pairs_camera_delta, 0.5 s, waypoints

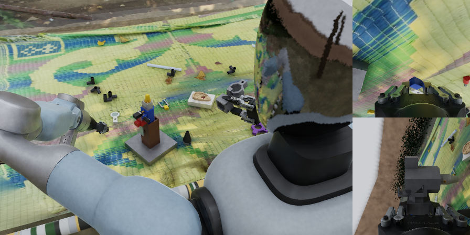R 157 -47 1047, -78 -30 56, 27 65 71, 43. L -267 43 1236, 21 17 96, -94 -25 25, 26. Camera 883, 0 -75 -66

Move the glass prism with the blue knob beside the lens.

R: position x=+0 y=+0 z=+0 grip=-43 | L: position x=-9 y=+18 z=-2 rotation rx=+0.2 ry=+0.3 rz=-0.4 grip=-26
